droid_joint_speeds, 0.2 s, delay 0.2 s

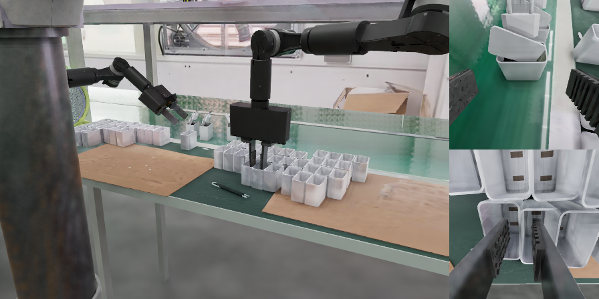R joints -38 47 13 -110 59 86 69, 352 -335 56, 1 0 -100, -8 -100 0, 21. L joints 42 91 93 41 -51 -79 -99, 623 75 67, 15 -75 -65, -98 -20 0, 80. Camera -427 -634 366, 85 43 -32, 45 -89 0

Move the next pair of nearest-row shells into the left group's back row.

[0.17, 0.02, -0.27, 0.05, 0.06, -0.15, 0.06, 0.79, 0.00, 0.00, 0.00, 0.00, 0.00, 0.00, 0.00, 0.00]
